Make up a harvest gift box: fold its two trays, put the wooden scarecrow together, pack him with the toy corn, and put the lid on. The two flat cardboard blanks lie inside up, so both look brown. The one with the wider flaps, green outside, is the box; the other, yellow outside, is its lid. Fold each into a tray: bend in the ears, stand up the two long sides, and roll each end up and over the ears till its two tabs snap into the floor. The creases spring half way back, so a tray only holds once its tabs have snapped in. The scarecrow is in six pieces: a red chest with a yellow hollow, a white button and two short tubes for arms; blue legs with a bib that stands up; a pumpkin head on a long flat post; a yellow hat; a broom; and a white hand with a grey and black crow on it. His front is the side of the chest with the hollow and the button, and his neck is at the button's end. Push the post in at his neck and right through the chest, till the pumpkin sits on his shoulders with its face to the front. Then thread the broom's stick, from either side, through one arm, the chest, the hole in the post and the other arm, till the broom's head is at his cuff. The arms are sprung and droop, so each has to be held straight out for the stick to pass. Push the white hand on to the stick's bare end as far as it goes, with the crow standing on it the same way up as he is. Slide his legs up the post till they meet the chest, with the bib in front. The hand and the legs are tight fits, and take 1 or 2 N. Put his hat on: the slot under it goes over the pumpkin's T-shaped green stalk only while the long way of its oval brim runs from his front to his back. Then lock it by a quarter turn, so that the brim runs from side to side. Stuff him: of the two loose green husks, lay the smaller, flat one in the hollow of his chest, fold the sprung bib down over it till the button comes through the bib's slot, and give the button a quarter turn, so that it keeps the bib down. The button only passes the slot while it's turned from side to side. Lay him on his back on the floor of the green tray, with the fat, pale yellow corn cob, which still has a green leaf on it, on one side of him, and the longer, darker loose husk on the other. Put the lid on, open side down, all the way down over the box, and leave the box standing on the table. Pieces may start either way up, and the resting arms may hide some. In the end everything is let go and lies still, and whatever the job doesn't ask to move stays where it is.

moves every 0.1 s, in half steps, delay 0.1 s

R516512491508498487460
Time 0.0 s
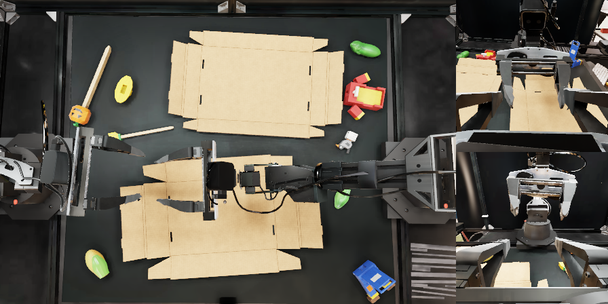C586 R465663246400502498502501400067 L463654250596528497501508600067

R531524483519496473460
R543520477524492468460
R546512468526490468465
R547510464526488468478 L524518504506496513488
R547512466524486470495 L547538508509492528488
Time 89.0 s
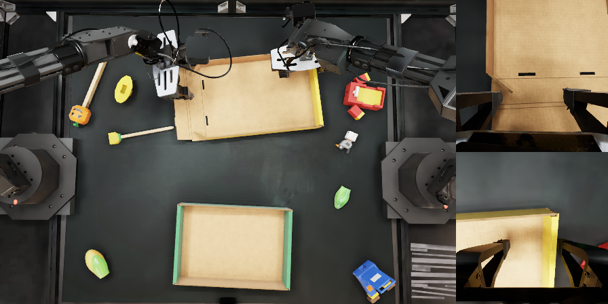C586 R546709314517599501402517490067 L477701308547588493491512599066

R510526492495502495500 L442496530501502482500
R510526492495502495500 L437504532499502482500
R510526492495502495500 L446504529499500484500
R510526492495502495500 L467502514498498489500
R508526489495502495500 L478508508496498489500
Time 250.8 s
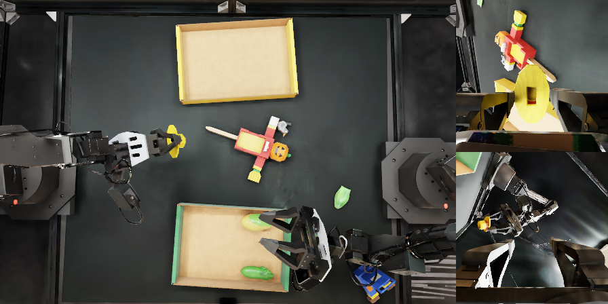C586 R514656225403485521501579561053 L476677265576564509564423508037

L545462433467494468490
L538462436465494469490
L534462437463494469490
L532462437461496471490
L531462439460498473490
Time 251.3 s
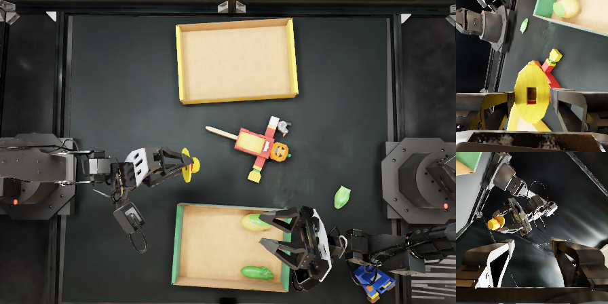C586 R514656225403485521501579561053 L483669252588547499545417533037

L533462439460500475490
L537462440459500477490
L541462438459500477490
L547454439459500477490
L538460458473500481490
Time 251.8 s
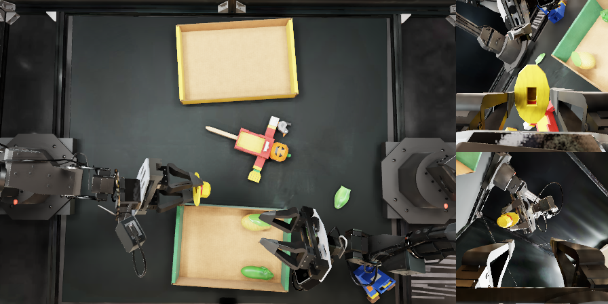C586 R514656225403485521501579561053 L489664240594531488532425558037

L535462462475502483490
L537460464471502483490
L537458462471502483490
L528464470482502487490
L523466472484502489490
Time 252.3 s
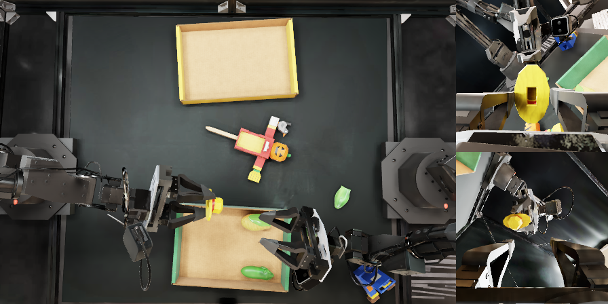C586 R514656225403485521501579561053 L495661234596522484527434570037

L523468474484502489490
L523468474484502489490
L522468478486502489490
L520468477486502489490
L520468477486502489490
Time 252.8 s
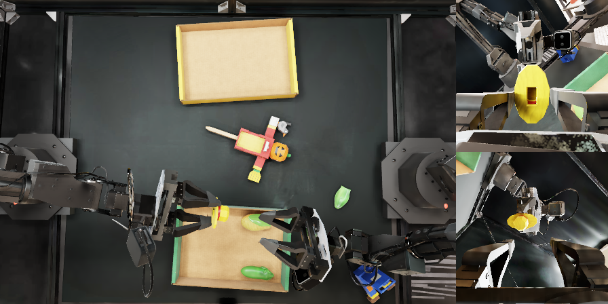C586 R514656225403485521501579561053 L497659231597518482525439575037

L518470477486504489490
L516470480488502490490
L513474484493502493490
L511476486495502493490
L510478488495502493490
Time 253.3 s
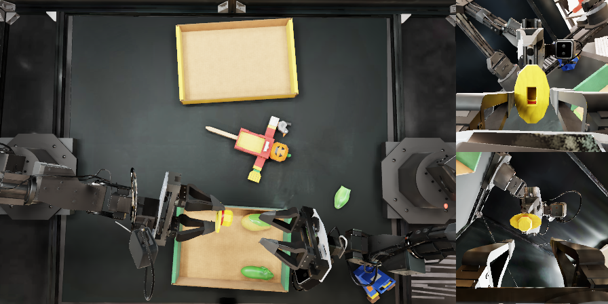C586 R514656225403485521501579561053 L499658229597515481524443578037

L508478489495502493490
L508476489495502493490
L506484491
L505488495
L503492496
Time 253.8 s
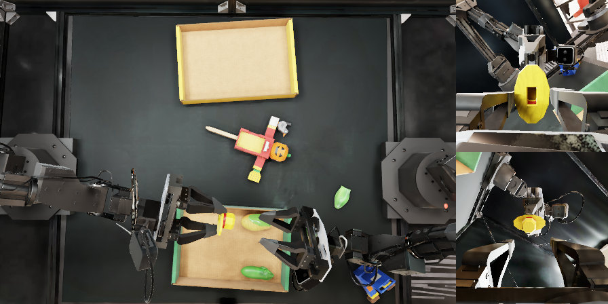C586 R514656225403485521501579561053 L500655228597512480523444579037

hold
hold
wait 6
R479498502498500500500
R460496509496500499500
R464496510
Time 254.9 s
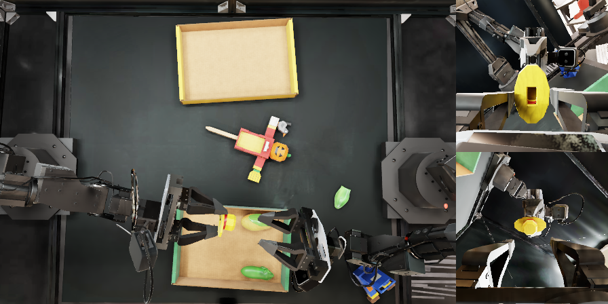C586 R512655224403486520500580560053 L500655228597511479523444579037

R463498512
R464500508
R462500507
R474500508
R479500504
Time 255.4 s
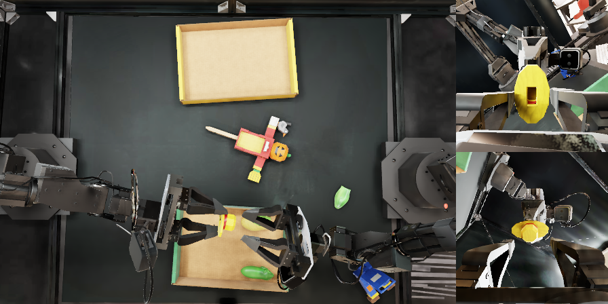C586 R505655227403486521501580559053 L500655228597511479523444579037

R479500504
R477500506
R476502508
R483502505
R483500505
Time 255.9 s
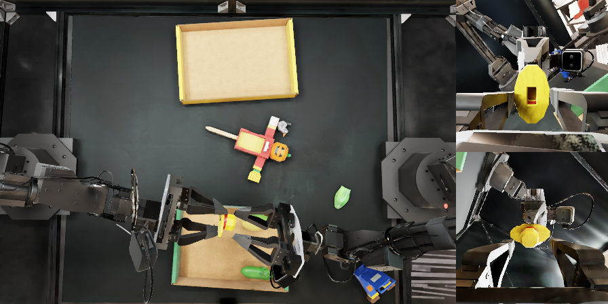C586 R502655227403486521501580559053 L500655228597511479523444579037

R481500505
R485502505
R491500505
R493502503
R494502501500502498469
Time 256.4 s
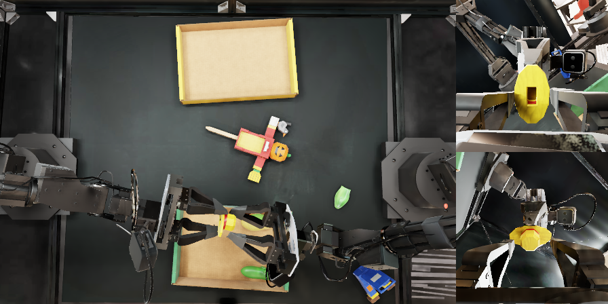C586 R500654227403486520501580559053 L500655228597511479523444579037

R496500501500502500469
R495500503500502500481
R496498501500500500493
R496496499500500500493
R496498499500500500493
R498500502
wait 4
R498500502500500500504
R496498499500500500490
R498498502
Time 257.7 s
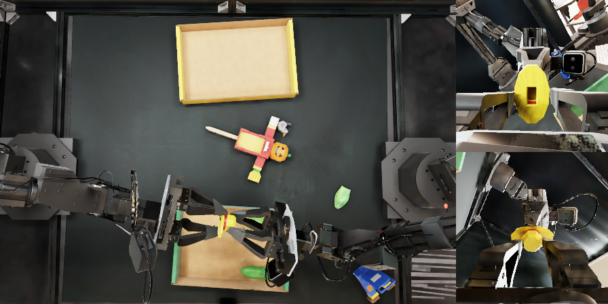C586 R500655228403487521502580559029 L500655228597511479524444579037

R498500502500500500504
hold
hold
R498496502
R498498502500500500490 L500504502502500500520
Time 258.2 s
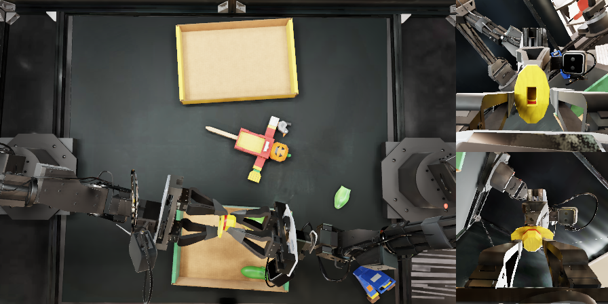C586 R500655228403487521502580559029 L500655228597511479524444579037

L500502502500500500520
L500502502500498500513
hold
hold
hold
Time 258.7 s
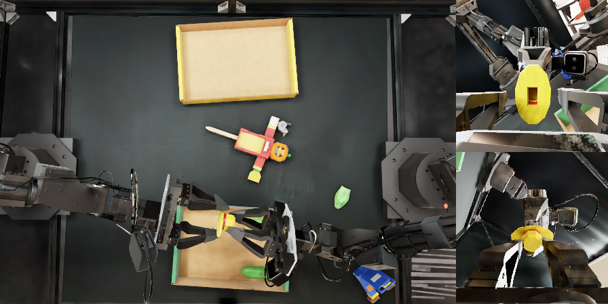C586 R499655228403487521502580559029 L500654228597511480523444580055

hold
hold
hold
L486500501
L475498504
